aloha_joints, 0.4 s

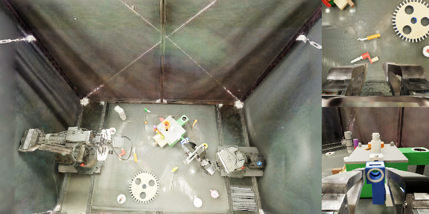R joints 21 24 65 69 -90 1, 91 -151 105, 73 69 0, 69 -73 -3, 28. L joints 0 -38 27 0 84 0, 2 254 275, 0 -29 -96, -100 0 0, 24. Camera -223 0 1250, 44 0 -90, 2 -100 1
[-0.005, -0.661, 0.466, -0.004, 1.459, -0.006, 0.42, 0.372, 0.425, 1.132, 1.202, -1.569, 0.024, 0.49]

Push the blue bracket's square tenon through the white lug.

[-0.005, -0.661, 0.466, -0.004, 1.459, -0.006, 0.42, 0.364, 0.443, 1.138, 1.198, -1.579, 0.024, 0.00]
